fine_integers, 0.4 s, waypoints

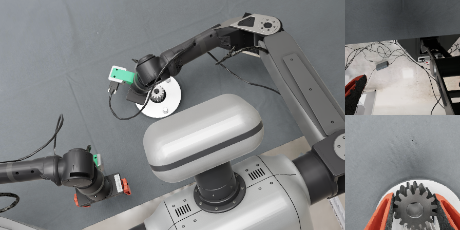R 384 50 54, 16 19 -97, 76 -65 0, 42. L 129 229 166, -29 -4 -96, -11 -99 7, 97. Camera 67 83 1316, 16 -7 -98, -40 -92 0
38434,5004,5416,-27394,-12576,-3492,4180,12851,22942,16608,30506,-1824,-4462,9740

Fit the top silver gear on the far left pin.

38426,5002,5014,-27342,-12639,-3513,2760,12848,22933,16609,30502,-1823,-4463,9740
